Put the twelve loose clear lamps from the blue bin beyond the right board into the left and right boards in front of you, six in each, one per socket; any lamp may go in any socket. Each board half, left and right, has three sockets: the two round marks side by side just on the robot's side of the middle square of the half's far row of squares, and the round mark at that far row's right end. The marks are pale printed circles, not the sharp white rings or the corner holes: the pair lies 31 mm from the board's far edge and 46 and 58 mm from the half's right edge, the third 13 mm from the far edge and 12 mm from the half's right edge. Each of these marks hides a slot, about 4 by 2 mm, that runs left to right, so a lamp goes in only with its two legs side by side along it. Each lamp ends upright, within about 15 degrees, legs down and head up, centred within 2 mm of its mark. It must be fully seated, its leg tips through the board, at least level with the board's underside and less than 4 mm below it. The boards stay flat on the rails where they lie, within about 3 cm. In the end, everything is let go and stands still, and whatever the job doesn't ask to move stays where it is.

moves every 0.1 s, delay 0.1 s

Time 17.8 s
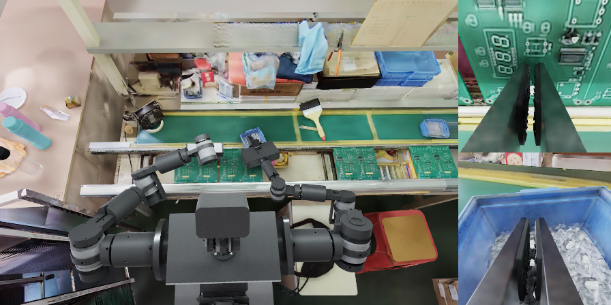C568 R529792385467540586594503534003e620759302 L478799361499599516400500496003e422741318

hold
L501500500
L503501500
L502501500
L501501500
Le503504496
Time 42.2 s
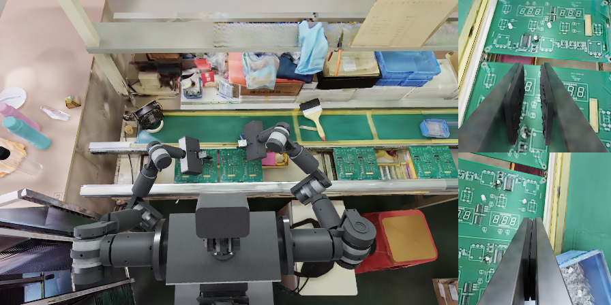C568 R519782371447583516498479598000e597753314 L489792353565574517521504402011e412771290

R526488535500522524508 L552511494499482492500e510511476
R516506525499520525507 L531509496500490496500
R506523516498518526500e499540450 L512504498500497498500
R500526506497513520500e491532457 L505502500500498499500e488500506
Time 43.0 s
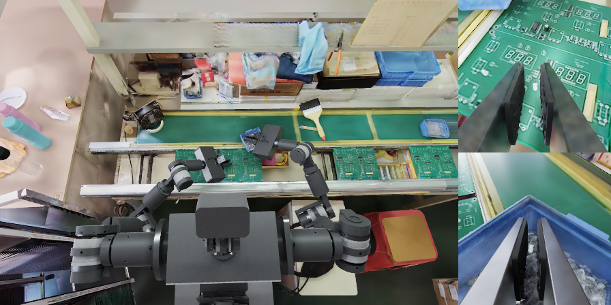C568 R524790383424552538542494591006e603771292 L506795352567568529540500408011e413775285

L505501499500497498500e492500504
L502503500
L501504500
L500503500
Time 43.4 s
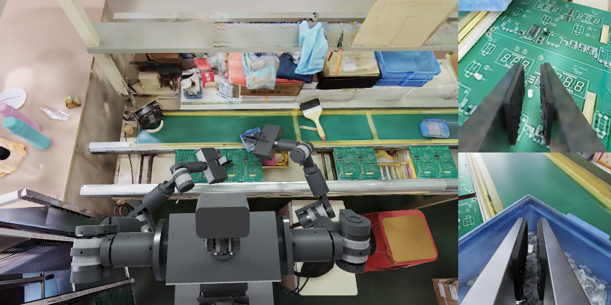C568 R524790383424552539542494591006e603771292 L508796351568567531542499409011e412775285

hold
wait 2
R499502499 L499502501
R498503498 L498503502
R498506498 L499506501
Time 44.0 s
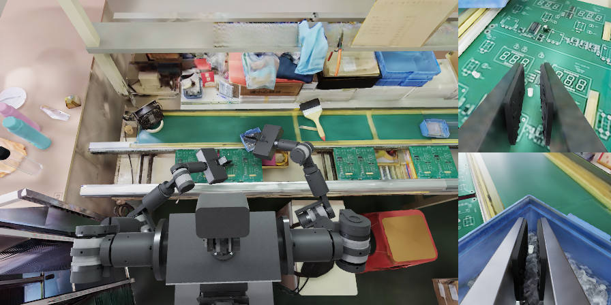C568 R524790382423552538542495591006e603772291 L507797352568567531542499409011e411775285

R499509499 L500508500
R500506500 L500506500e494499504
Le495498505
hold
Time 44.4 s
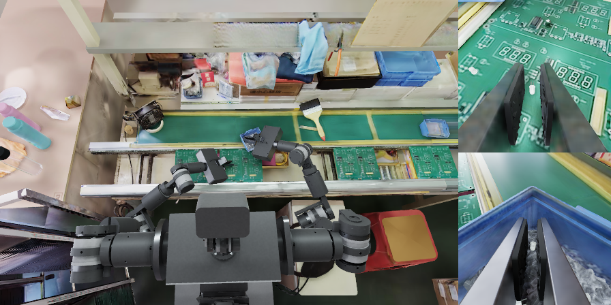C568 R524792382424551539542494591006e603772291 L507798352568566531542499409011e410775285

hold
hold
L499500500500500501495
L499500500500500501495
L500500500500500500496
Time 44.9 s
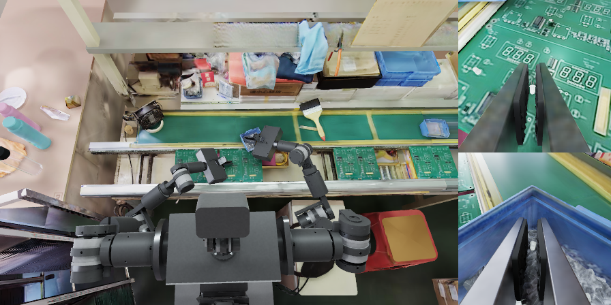C568 R524792382424551539542494591006e603772291 L507798352568567532542500409003e410775285

hold
hold
hold
L500501499500500500508
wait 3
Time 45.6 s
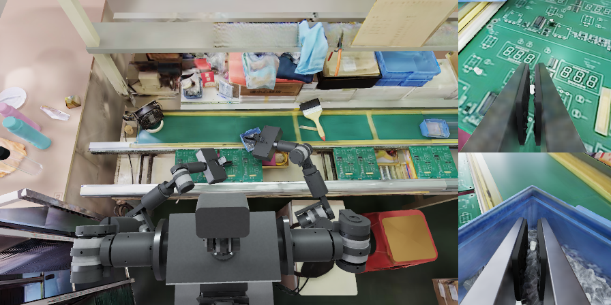C568 R524792382423551539542494591006e603772291 L507798352568566532542500409003e410775285

R501500500
R503501501
R502501501
hold
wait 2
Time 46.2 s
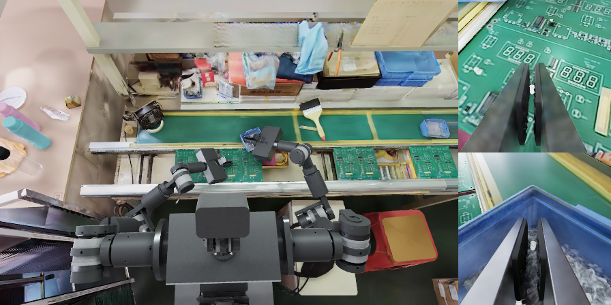C568 R524792382423551538542494591006e603772291 L507798352568566532542500409003e410775285

R501500500500500500495
R501500500500500500495
hold
hold
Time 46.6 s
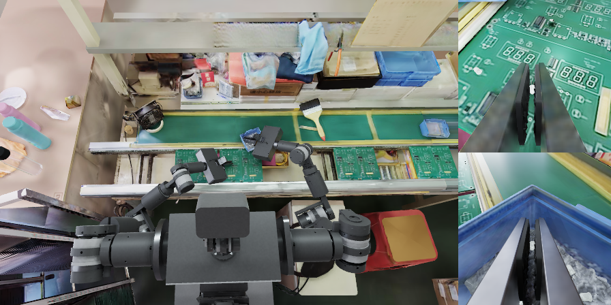C568 R524792382423551538542494591003e603772291 L507798352568566532542500409003e410775286

hold
R500500500500500500508
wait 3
R500499500501499499500 L500499500
R500498500 L500497500499501500500
R500489500504496494500 L497492500499506502500
R500480500507493489500 L494488500500509502500
R500470500515485480500 L479488500500517502500
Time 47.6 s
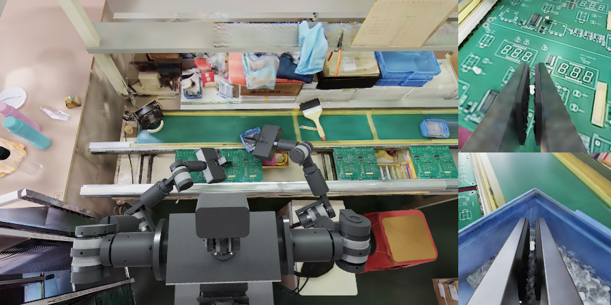C568 R524789382426556537535486593003e604769296 L506797351568569525535500406003e406772291

R499464498521478474500 L465492498499523503500
R497477497526472473500 L457493499499525502500
R495493495529468474500 L455494498499526500500
R495504493529466476500e503488512 L459496500499524497500
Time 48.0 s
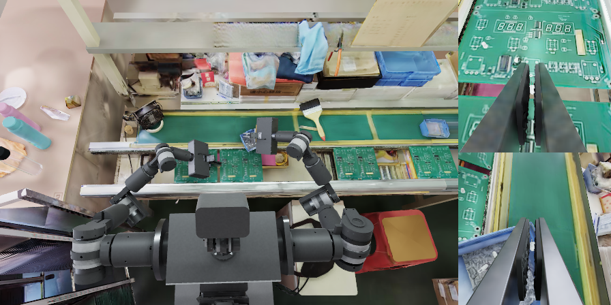C568 R523780381436569533485446583003e606760307 L489795349570571498498500400003e394763302

R494508493528464478500e502491509 L464498500499522496500
R492509490526463477500 L478502500499516496500
R492507489525464476500 L490505500499512496500
R490500481511475474500 L497506500499506498500
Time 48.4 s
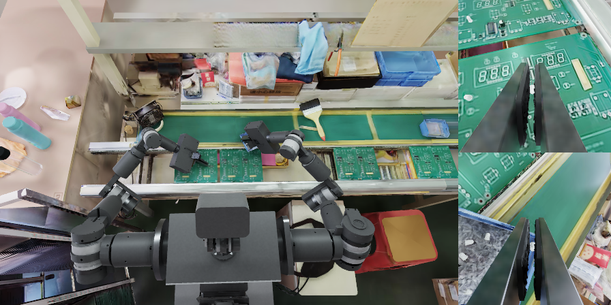C568 R520783376443577529430436531003e604753313 L478797348571567478471499404003e388756308

R488492473499487472500 L500503501
R487496474494492471500
R490505478491495471500e435465519
R493523490494485474500e443477507
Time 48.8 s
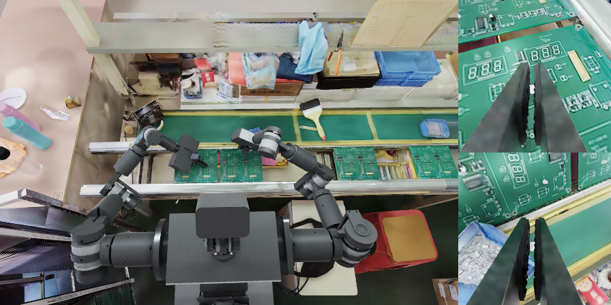C568 R517784366477596517406473523003e590740322 L477798349571567477471499404003e389756309

R495539500496473478500
R499534504497476484500
R498522504498482490500
R499513502499491495500
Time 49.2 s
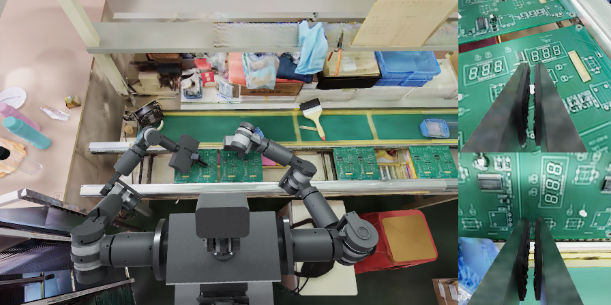C568 R516797367498600509401498489003e574734323 L478798349571567478471499404003e389756309

R500507500
R499503500
hold
hold
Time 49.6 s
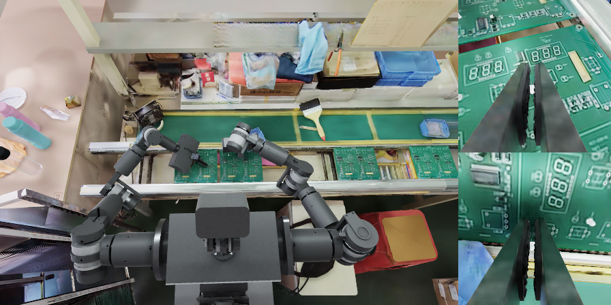C568 R516798367499600509401500487003e571733323 L478798349571567478471499404003e389756309

hold
L500500500
L500501501
hold
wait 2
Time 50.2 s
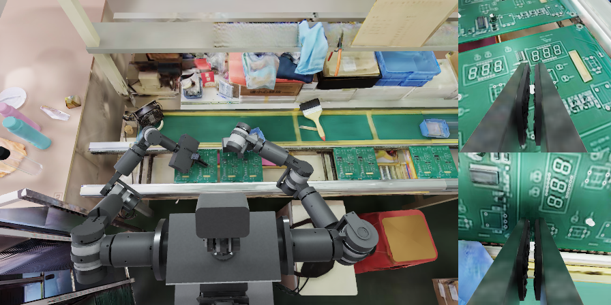C568 R516798367499600509401500487003e572733323 L478798349571567477471499404003e389756309

hold
R502500500
R503501499
R503502499
R501503499
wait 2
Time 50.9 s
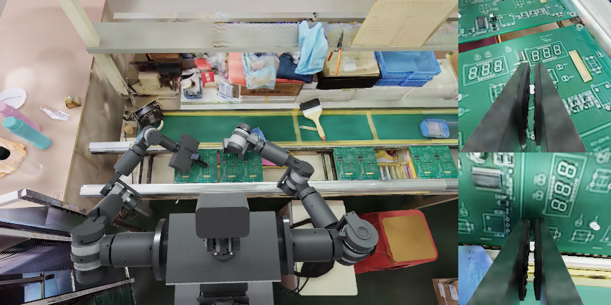C568 R517799367499600509401500487003e572734322 L478798349571567477471499404003e389756309

hold
hold
R500501500
R500503500
R500502500
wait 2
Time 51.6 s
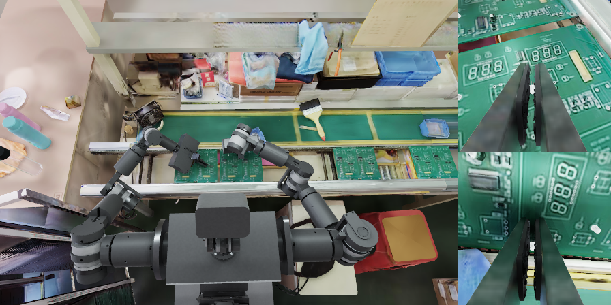C568 R516800367499600509401500487003e572734322 L478798349571567477471499404003e389756309

hold
R500500500500500500514
R500500500500500500507
hold
hold
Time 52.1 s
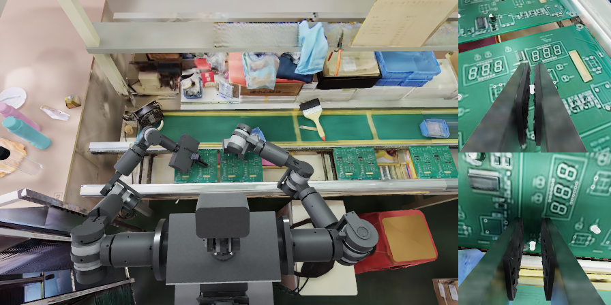C568 R516800367499600509401500487010e572734322 L478798349571567477471499404003e389756309

hold
hold
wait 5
L500500500500500500514
L500500500500500500508
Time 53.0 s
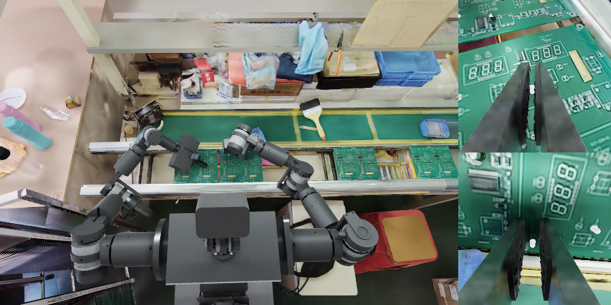C568 R516800367499600509401500487010e572734322 L478798349571567477471499404011e389756309

hold
hold
hold
hold
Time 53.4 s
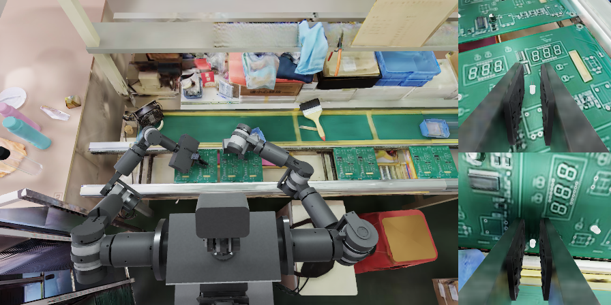C568 R516800367499600509401500487010e572734322 L478798349571567477471499404011e389756309

hold
R500499500 L500499500
R499497500 L500497500
R498494499 L499491500500500498500
R498493499 L498486500499500497500
R499487499499506502500 L498490501496500488500
R499481500499513504500 L498496501494499480500
R500470502498526508500 L498502500493498481500
